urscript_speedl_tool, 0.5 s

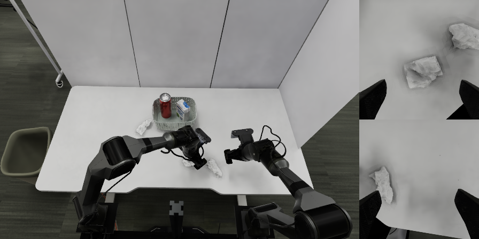R 249 831 372, -6 94 34, 98 -1 20, 99. L 57 890 386, 8 99 8, 64 1 -77, 99. Camera 959, 1 84 55, 100 -1 0

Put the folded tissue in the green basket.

speedl(in_tool([0.000, 0.000, 0.000, 0.00, 0.00, 0.00]), a=5) # right
rq_move(0) # right
speedl(in_tool([-0.008, 0.004, 0.090, -0.04, -0.03, 0.38]), a=5) # left
rq_move(0) # left
